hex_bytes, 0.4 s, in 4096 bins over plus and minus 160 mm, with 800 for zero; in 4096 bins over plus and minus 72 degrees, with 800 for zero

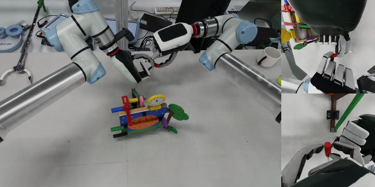R 97 620 526, -37 90 -24, -89 -42 -20, 24, tips 25 110 202, 29 147 205, 11 102 144, -14 105 142, -31 108 141. L 83 631 548, 89 20 40, 8 80 -59, 13, tips -28 105 207, -30 133 209, -15 98 148, 10 103 143, 26 109 141. Camera 804, 4 85 52, 100 -4 0

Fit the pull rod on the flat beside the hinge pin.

7FF7FC7F9800800800ACD8008008008008008008008008008008008008008008007FF803803800800800FFF800800800800800800800800800800800800800800800
